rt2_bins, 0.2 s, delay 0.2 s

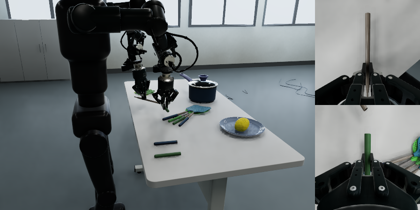R 344 -29 51, 4 25 -97, 99 12 7, 13. L 263 139 50, 16 -6 -99, -73 -68 -7, 8. Camera 69 -1220 509, 18 92 -35, 98 -19 0

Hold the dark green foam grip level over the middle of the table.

0 128 127 127 128 129 128 255 127 120 128 128 128 128 255
